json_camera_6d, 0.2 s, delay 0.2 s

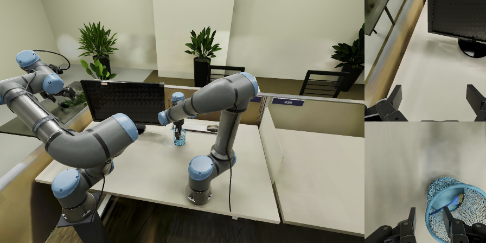R -25 102 1304, -1 82 57, 18 -56 81, 39. L -632 -111 1016, -8 44 89, 99 -7 12, 88. Camera 921, 0 -82 -57
{"right": {"position": [-0.025, 0.102, 1.304], "rotation": [-0.984, -0.107, 0.144, 0.179, -0.561, 0.808], "gripper": 0.039}, "left": {"position": [-0.632, -0.111, 1.016], "rotation": [-0.121, -0.895, 0.430, 0.990, -0.074, 0.124], "gripper": 0.088}}

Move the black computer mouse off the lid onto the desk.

{"right": {"position": [-0.020, 0.075, 1.290], "rotation": [-0.984, -0.107, 0.144, 0.179, -0.561, 0.809], "gripper": 0.078}, "left": {"position": [-0.632, -0.112, 1.016], "rotation": [-0.121, -0.895, 0.430, 0.990, -0.074, 0.124], "gripper": 0.088}}
